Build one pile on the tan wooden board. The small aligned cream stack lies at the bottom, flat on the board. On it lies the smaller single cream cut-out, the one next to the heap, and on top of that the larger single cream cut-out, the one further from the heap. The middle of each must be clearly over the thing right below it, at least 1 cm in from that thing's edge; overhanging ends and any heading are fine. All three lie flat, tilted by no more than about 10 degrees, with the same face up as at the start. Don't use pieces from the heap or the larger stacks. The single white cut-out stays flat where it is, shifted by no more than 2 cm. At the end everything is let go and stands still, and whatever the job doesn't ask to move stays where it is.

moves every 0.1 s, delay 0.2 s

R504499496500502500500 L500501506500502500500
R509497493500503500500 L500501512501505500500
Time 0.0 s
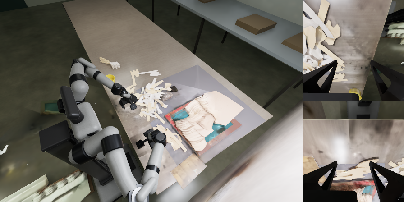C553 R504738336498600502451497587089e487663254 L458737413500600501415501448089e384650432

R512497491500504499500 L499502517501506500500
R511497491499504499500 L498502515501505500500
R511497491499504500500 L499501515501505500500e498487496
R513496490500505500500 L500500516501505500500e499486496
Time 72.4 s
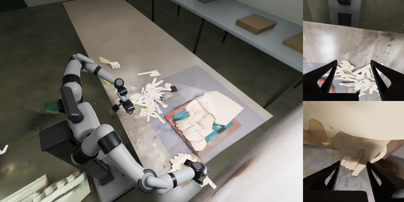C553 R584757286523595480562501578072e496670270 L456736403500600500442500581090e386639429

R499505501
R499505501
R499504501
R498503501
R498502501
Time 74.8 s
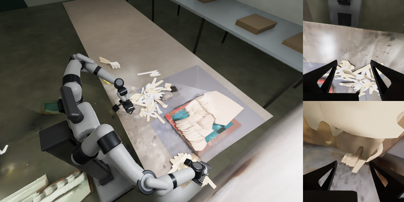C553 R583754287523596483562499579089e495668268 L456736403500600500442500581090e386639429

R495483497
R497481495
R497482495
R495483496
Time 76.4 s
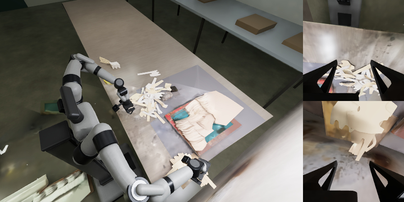C553 R576735286524596482562499579089e489652259 L456736403500600500442500581090e386639429

R499499498
hold
hold
hold
hold
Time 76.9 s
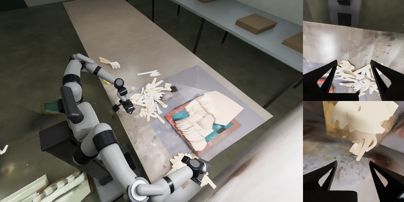C553 R576735286523595482562500578089e489652259 L456736403500600500442500581090e386639429

hold
hold
hold
hold
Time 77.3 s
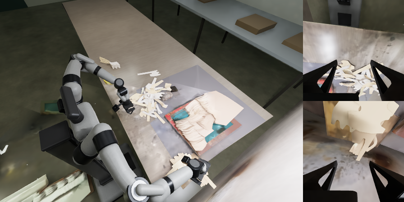C553 R576735286523595481562500578089e489652259 L456736403500600500442500581090e386639429

hold
hold
hold
hold
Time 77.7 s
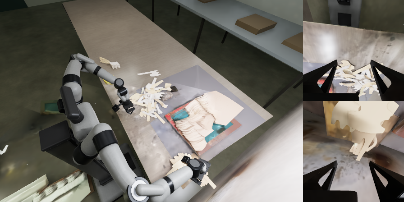C553 R576735286523595481562500578089e489652259 L456736403500600500442500581090e386639429

hold
hold
hold
hold
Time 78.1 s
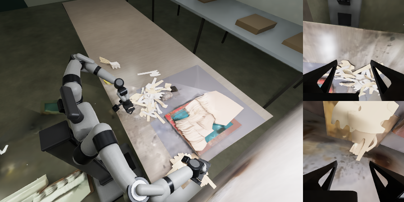C553 R576735286523595481562500578089e489652259 L456736403500600500442500581090e386639429

done
